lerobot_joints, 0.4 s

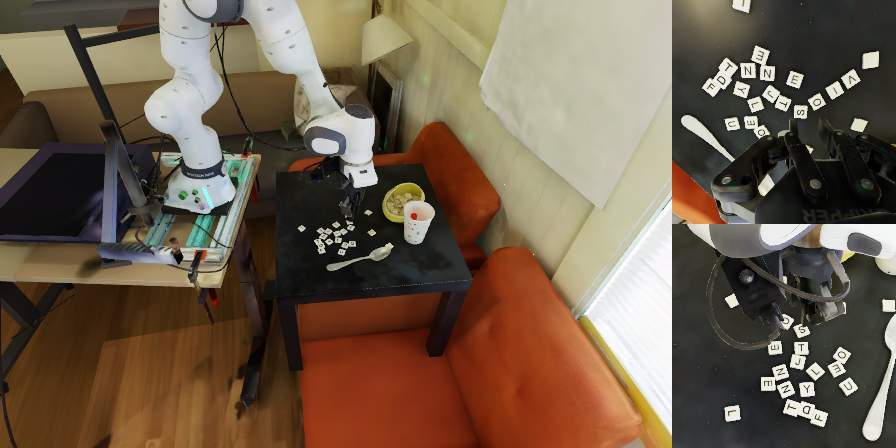R joints -17 17 6 -144 -8 159 20, 452 -86 58, -2 -2 -100, 41 91 -3, 30. Camera 445 -964 888, -3 71 -70, 100 5 0
{"j1.pos": -16.9, "j2.pos": 16.8, "j3.pos": 5.7, "j4.pos": -143.5, "j5.pos": -7.7, "j6.pos": 159.4, "j7.pos": 20.3, "grip.pos": 35}

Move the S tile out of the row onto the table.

{"j1.pos": -19.2, "j2.pos": 19.6, "j3.pos": 6.6, "j4.pos": -142.1, "j5.pos": -5.8, "j6.pos": 161.9, "j7.pos": 18.6, "grip.pos": 35}
